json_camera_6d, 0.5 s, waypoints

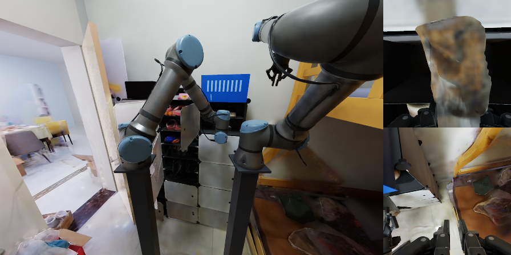R 523 -274 738, 13 80 58, 93 11 -36, 16. L 248 -15 974, 24 -24 94, -97 -8 23, 46. Camera 387, 0 -95 -30
{"right": {"position": [0.523, -0.274, 0.738], "rotation": [0.352, -0.585, 0.731, 0.928, 0.113, -0.356], "gripper": 0.016}, "left": {"position": [0.248, -0.015, 0.974], "rotation": [-0.021, 0.968, 0.249, -0.970, -0.080, 0.230], "gripper": 0.046}}

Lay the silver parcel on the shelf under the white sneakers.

{"right": {"position": [0.523, -0.274, 0.738], "rotation": [0.353, -0.585, 0.730, 0.927, 0.112, -0.358], "gripper": 0.016}, "left": {"position": [0.282, -0.054, 1.119], "rotation": [-0.001, 0.943, 0.334, -0.995, -0.034, 0.092], "gripper": 0.011}}
